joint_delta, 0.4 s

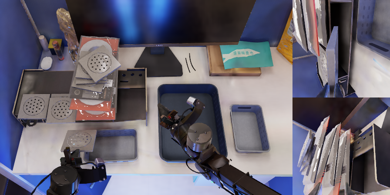R joints 29 81 44 31 5 58, 402 -89 242, 90 42 -15, 11 -53 -84, 26. L joints -31 57 31 -1 -27 79, 312 188 168, 88 -9 -46, -46 4 -89, 9. Camera -7 3 1005, 51 -5 -86, -11 -99 0

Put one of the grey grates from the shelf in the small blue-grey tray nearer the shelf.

R516568578530489583501 L429640629403451411491
